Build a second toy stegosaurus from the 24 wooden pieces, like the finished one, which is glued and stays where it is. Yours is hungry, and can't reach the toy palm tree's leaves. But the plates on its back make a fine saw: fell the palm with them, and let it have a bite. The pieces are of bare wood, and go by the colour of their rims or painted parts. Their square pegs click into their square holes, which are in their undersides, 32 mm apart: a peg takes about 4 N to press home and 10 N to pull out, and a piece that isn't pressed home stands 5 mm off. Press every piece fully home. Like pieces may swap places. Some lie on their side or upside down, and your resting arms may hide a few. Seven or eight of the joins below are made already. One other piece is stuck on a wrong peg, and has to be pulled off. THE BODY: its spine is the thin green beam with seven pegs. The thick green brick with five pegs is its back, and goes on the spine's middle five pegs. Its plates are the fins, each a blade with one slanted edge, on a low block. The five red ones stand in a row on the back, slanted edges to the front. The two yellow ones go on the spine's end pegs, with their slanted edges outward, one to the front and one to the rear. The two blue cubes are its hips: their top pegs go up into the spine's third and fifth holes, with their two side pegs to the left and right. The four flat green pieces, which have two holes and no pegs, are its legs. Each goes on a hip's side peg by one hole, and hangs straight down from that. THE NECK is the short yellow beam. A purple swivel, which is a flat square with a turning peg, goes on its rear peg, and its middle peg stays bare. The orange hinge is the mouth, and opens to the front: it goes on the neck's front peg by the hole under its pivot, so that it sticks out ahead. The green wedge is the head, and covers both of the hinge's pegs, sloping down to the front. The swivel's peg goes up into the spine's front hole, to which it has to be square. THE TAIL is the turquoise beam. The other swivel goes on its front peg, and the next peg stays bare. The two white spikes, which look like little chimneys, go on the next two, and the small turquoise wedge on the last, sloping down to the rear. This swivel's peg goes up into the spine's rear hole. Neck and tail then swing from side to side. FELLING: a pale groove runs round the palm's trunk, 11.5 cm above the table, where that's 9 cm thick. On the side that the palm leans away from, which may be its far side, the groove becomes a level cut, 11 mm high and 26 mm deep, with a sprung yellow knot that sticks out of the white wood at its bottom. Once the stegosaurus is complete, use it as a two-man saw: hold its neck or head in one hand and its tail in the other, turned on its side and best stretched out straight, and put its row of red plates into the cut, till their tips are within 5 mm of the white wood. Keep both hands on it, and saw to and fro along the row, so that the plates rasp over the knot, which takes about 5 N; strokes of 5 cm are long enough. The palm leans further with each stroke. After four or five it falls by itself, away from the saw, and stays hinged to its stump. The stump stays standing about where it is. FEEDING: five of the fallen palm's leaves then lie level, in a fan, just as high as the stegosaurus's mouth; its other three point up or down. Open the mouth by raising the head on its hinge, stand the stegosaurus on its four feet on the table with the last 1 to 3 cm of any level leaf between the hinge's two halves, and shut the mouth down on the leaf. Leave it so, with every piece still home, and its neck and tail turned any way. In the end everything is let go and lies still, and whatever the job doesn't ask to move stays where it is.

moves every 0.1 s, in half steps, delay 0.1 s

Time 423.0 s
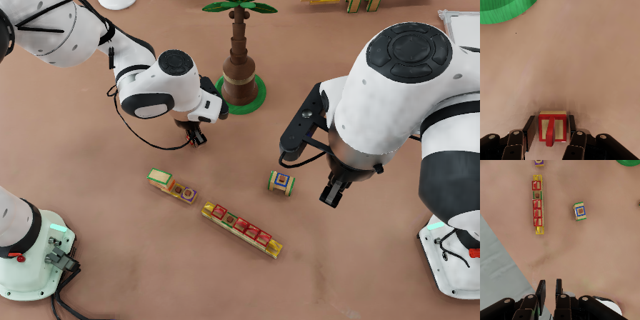C566 R541665312500600501551499586017e660597298 L465763383499600499552500415042e399608353

L497498496
L498492495
L500484496
L502464496
L502446496
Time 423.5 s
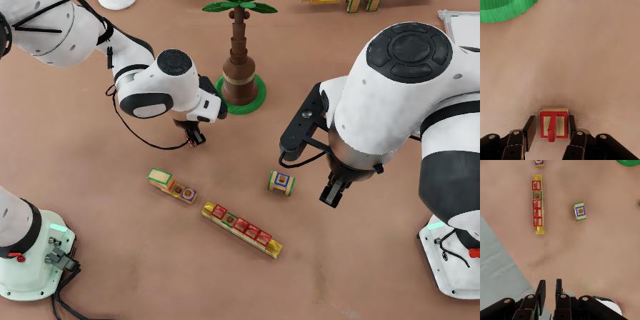C566 R541665312500600501551499586017e660597298 L464762383499600500552501415042e398607352

L503434495
L503428495
L502436492
L503446490
L506466489499500497508
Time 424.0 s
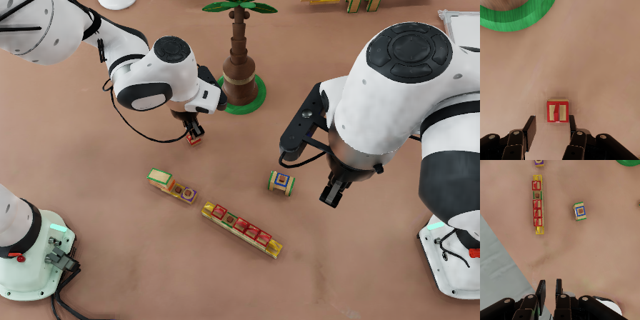C566 R541665312500600501551499586017e660597298 L464750384498600501552502415042e393602345

L506482489497500496508
L507494490496498498508
L507500490
L508500493
L510500494
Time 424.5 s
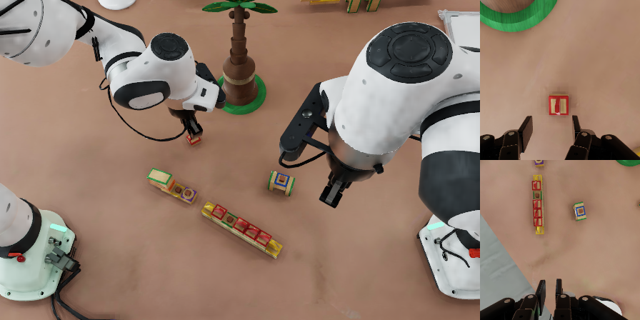C566 R541665312500600501551499586017e660597298 L464748383498600502552503415050e392600342

L510500494
L508500497
L507500499
L506500501
L505502503
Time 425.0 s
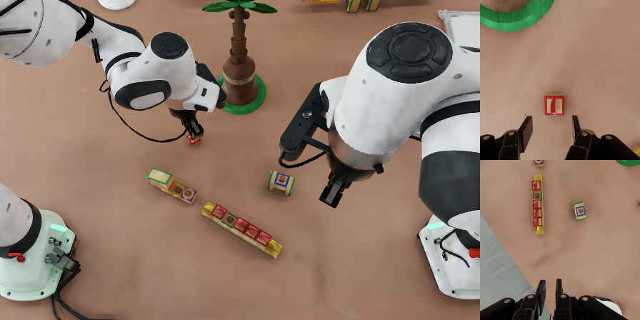C566 R541665312500600501551499586017e660597298 L465748382499600500553501415050e392600342

L505502503
L505502503
L504502502
L504502502
hold
hold
hold
L500504500
L501504498
L503504499
L503504499
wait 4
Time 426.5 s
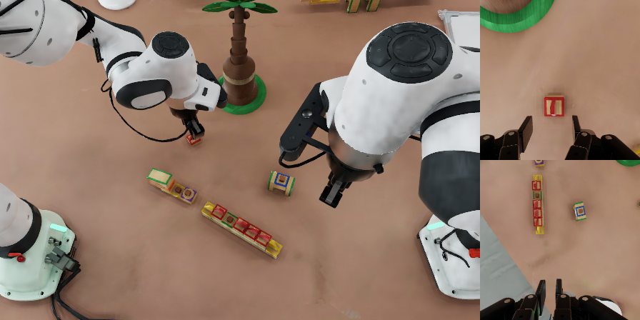C566 R541665312500600501551499586017e660597298 L465748382499600500553500415050e392600342

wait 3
L499512502
L499524502501502498500
L499542502
L500554504
L501552507
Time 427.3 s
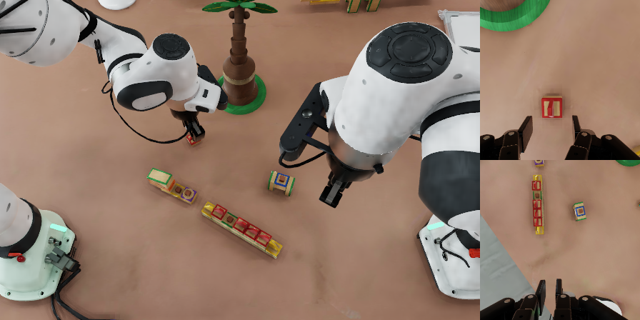C566 R541665313500600501551499586017e660597298 L465750382499600499552499415050e393601344

L502550505
L506542506
L506534506
L506526506
L506522506505498498500
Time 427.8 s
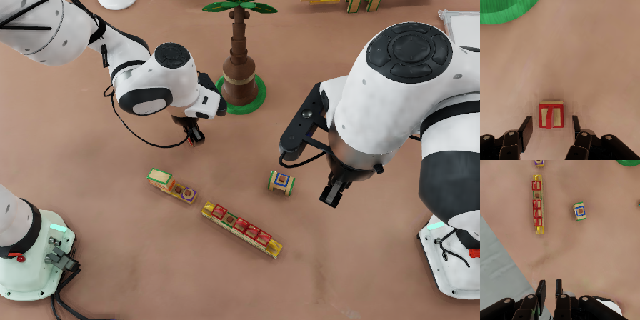C566 R541665313500600501551499586017e660597298 L465758382499600497552498414050e395605350

L505520507505498498500
L505522507507498499500
L503520506507498499500
L504518505507498499500
L504512505
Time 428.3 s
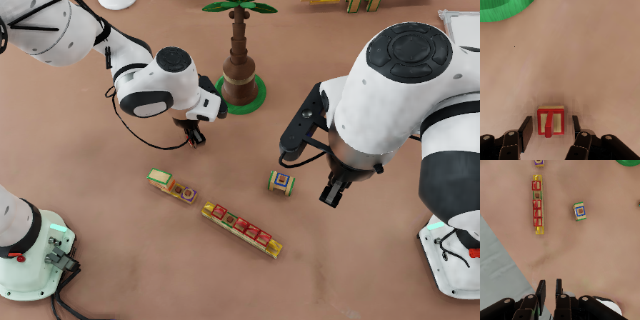C566 R541665313500600501551499586017e660597298 L465762382499600498552498415050e397607352

L504508505
L503504506
L503502506
L503502506
L503502506
L503504504
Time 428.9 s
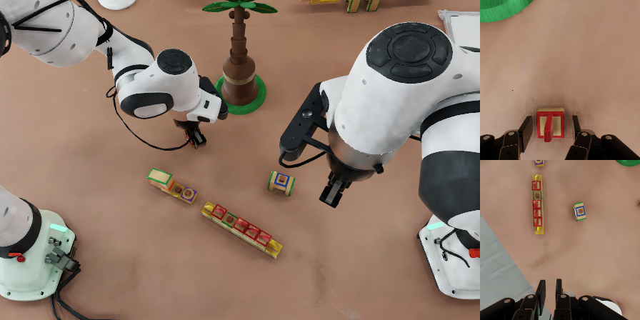C566 R541665313500600501551499586017e660597298 L465763383500600499552499415050e398608353

hold
hold
hold
hold
L498498499498500499460
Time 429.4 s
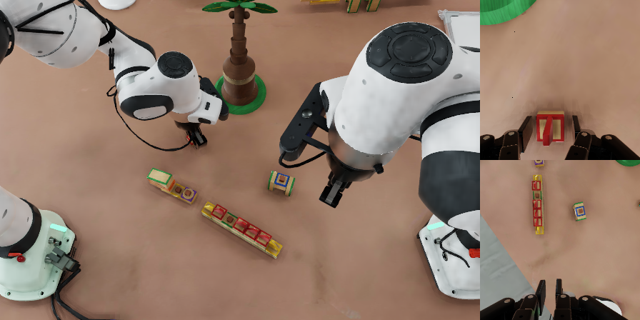C566 R541665313500600501551499586017e660597298 L466763383500600500552500415050e399608352

L498498499498500499460
L498498499498500499460
L498498499498500499465
L498498499498500499469
L498498499498500499469
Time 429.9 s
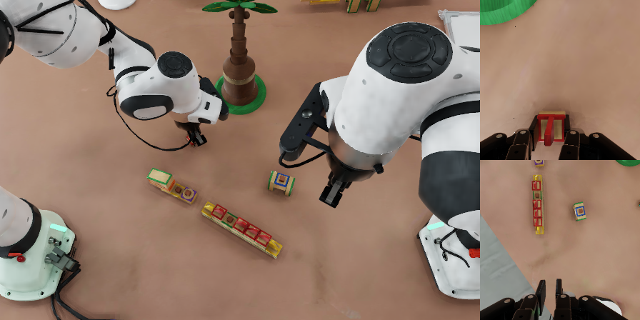C566 R541665313500600501551499586017e660597298 L466763383500600500553500415031e399608352

L498498499498502499469
hold
L500498496
L501500494
L501500494
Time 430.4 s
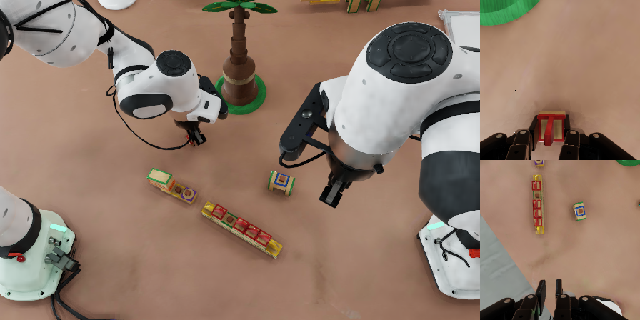C566 R541665313500600501551499586017e660597298 L465763383500600500552500415031e398608353

L498500495
L497500496
hold
hold
hold
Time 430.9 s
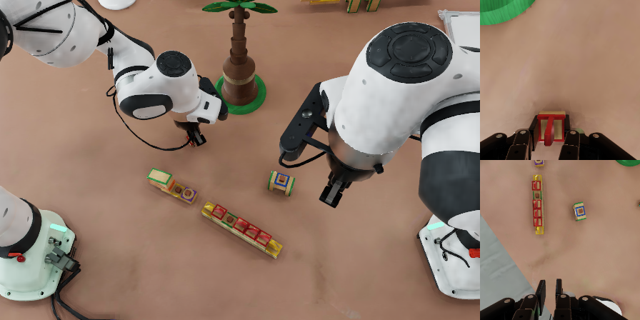C566 R541665313500600501551499586017e660597298 L465763383500600500552500414031e398608353

hold
hold
R502500513500504500500 L500486500
R504500527500508500500 L500472500
R507500556498516499500 L502442496502508501490
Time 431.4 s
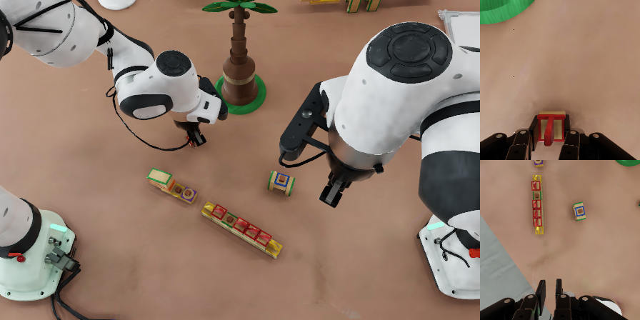C566 R541665313500600501552499585017e659597298 L466763382501600499552498415031e397607352

R511500578497522501500 L501414494503516504490
R511500578497522501500 L496408495504518505490
R511502578497524501500 L497404480506524506490
R511504574498524499500 L500408462507530504490
R512504572500522500500 L503416447506534506490
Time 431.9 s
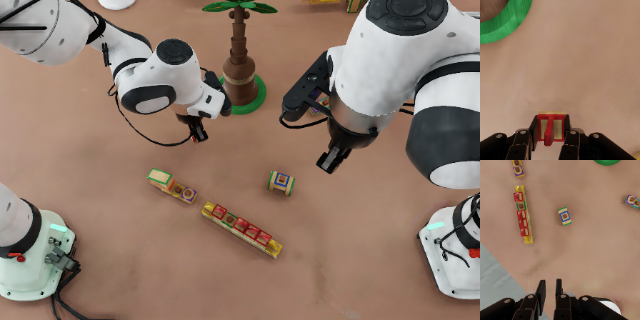C566 R542665326500600501562499578017e658596297 L469752380502600497543497410031e394603347

R508504561500518500500 L507426436506536506490
R504502548499514502500 L510434430506536506490
R502502535499512502500 L512442430507536504490
R500500522499508502500 L516450427507536504490
R497500514 L517456425507536504490
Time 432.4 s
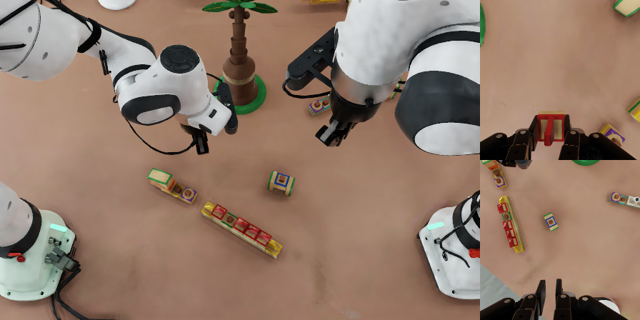C566 R544665336501600500570499571017e657596297 L475742367502600497521497402031e392598336

R496500507 L520458424506536506490
R495500504 L523462422507536504490
R495498504 L526466421507538504490
R495498504 L528468422507536504490
R495500504 L530472421507536504490
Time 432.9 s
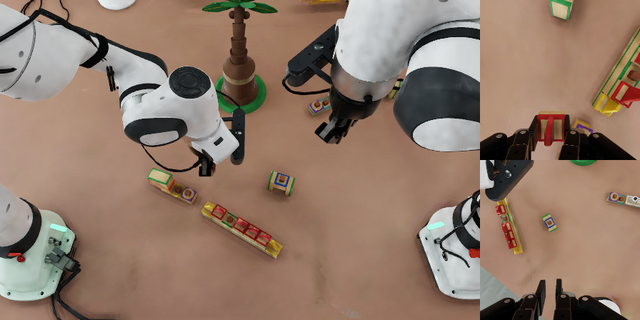C566 R544665337501600500571499570017e656596297 L481738349501600497494497400031e392596329

R496500503 L532472422507538504490
L535472426507538504490
L537476429508536502490
L537482438508532502490
L535488451508530502490
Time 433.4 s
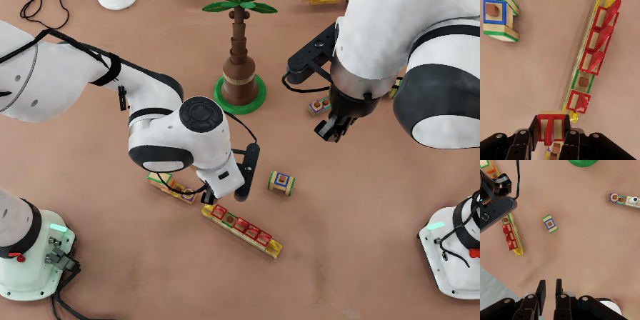C566 R544665337501600500572499570017e656596297 L486736334501600497474498403031e394596326

L531492462507526504490
L529496470505522503490
L525498484503516504490
L524504488503514504490
L523506490503512504490
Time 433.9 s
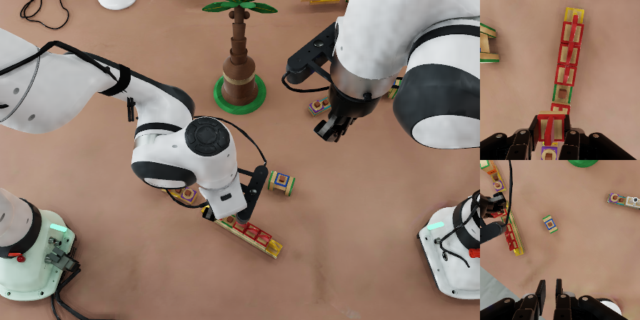C566 R544665337501600500572499570017e656596297 L489735326501600499462499407031e395596325

L524506488504512502490
L523508487504512502490
L523506487504510502490
L524506488504510502490
L523504492504508502490
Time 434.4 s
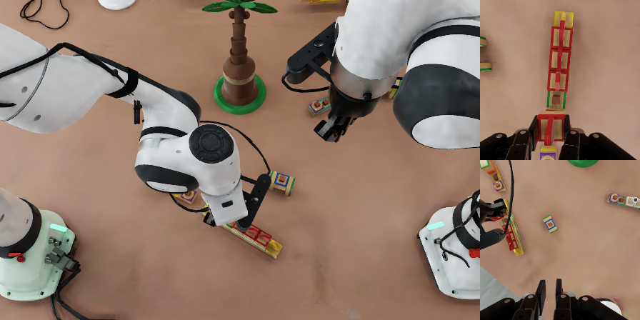C566 R544665337501600500572499570017e656596297 L490736323501600498457499410031e397597327

L522504496504506502490
L520502501505504503490
L518500505505504503490
L517500507506502501490
L516500508
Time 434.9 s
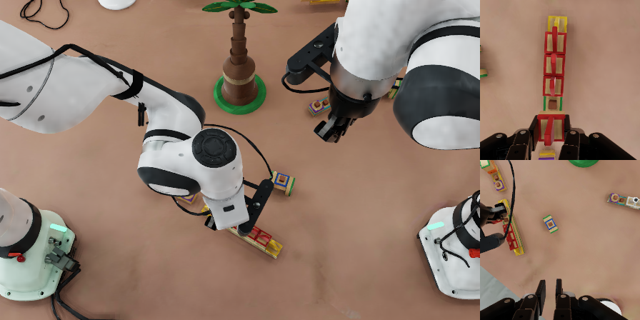C566 R544665337501600500571499570017e656596297 L491737321500600498454498411031e398598328

L514500507
L509502505
L505502503
hold
hold
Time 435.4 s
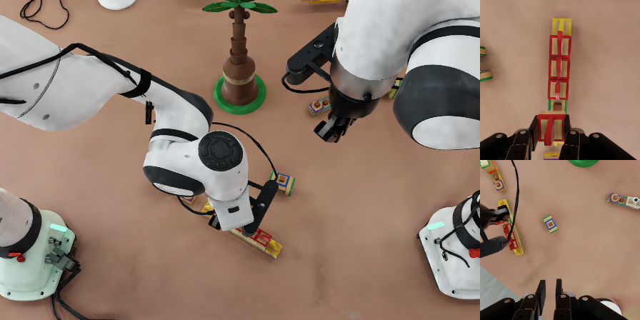C566 R544665337501600500571499570017e656596297 L494737322500600500454500411031e399599329

hold
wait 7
L497506492500506500490
L499514486500514500490
L499526484500512500490
L497534485497510501490
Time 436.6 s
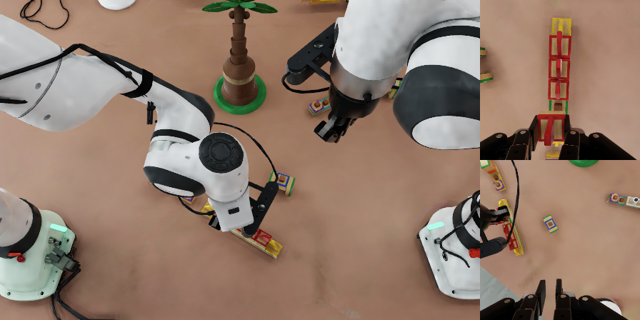C566 R544665337501600500571499570017e656596297 L494737322500600502451502413031e400599330

L497534489496504500490
L499536493
L503534495
L503532495
L502528492
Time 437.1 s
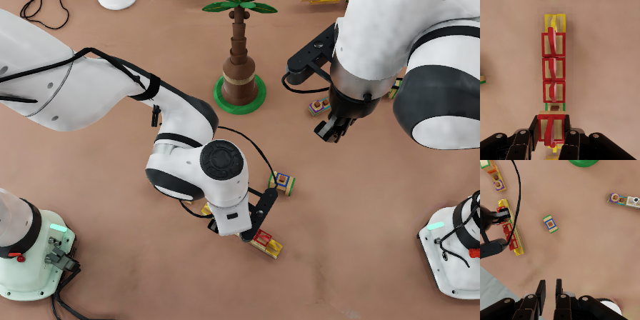C566 R544665337501600500571499570017e656596297 L493742321499600502449501414031e402601332

L502526492
L501524494
L503520495
L503518495
L504516493
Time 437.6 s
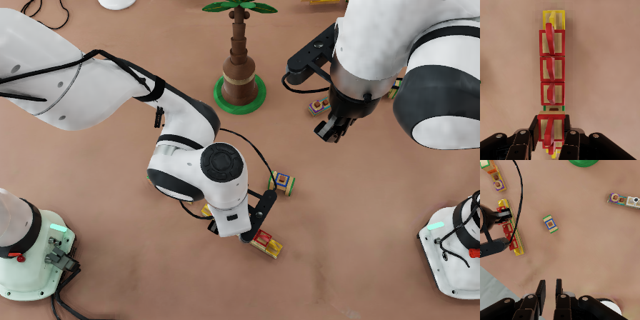C566 R544665337501600500571499570017e656596297 L493744321499600501449501414031e404602334

L504512493
L504510493
L504510493
L504510493
L503508495
